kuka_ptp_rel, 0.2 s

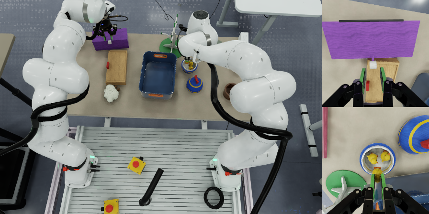R joints 6 15 16 -110 -3 126 129, 574 -176 99, 1 1 -100, -97 25 0, 16. L joints -19 27 13 -85 -8 110 -10, 679 298 132, 0 0 -100, 13 -99 0, 36. Camera -184 -23 1149, 39 0 -92, 3 -100 2

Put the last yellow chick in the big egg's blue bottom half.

R: PTP_REL {A1 0.01, A2 -0.07, A3 -0.09, A4 -0.25, A5 0.28, A6 0.34, A7 -0.22}
R: GRIP(0.0)
L: GRIP(35.2)
